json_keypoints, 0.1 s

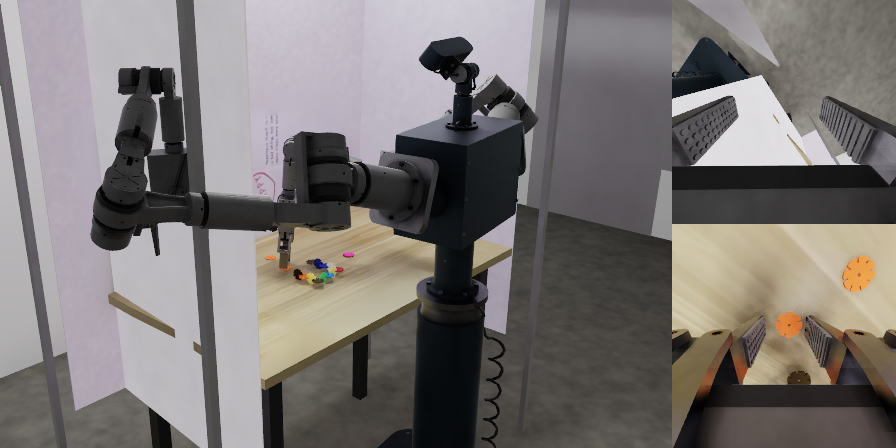R 524 -93 27, 7 4 -100, 53 -85 0, 43. L 278 505 311, 1 0 -100, 66 75 0, 81. Camera -717 1386 840, 55 -76 -34, -81 -58 0
{"right": {"points": [516.2, -98.0, 146.8, 507.4, -66.0, 27.2, 540.6, -119.7, 27.1]}, "left": {"points": [276.6, 505.1, 430.7, 310.8, 542.4, 310.9, 244.2, 467.0, 310.6]}}

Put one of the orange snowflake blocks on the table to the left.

{"right": {"points": [521.1, -103.0, 138.7, 512.5, -70.2, 19.2, 545.6, -125.5, 19.0]}, "left": {"points": [276.6, 505.1, 430.7, 310.8, 542.4, 310.8, 244.2, 467.0, 310.5]}}
